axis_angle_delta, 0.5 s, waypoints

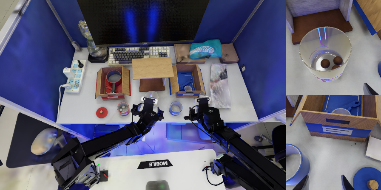R 292 -237 100, 77 8 -64, 9 -100 -1, 36. L 320 4 105, 79 -26 -56, -31 -95 0, 88. Camera 36 48 833, 44 -2 -90, -7 -100 -2

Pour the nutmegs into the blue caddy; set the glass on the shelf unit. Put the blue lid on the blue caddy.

right position: -2.0 -8.4 -1.1; rotation: -0.13 0.99 0.00 30.6; gripper: 3.6
left position: 0.0 0.0 0.0; rotation: 0.25 0.37 0.89 0.1; gripper: 8.9
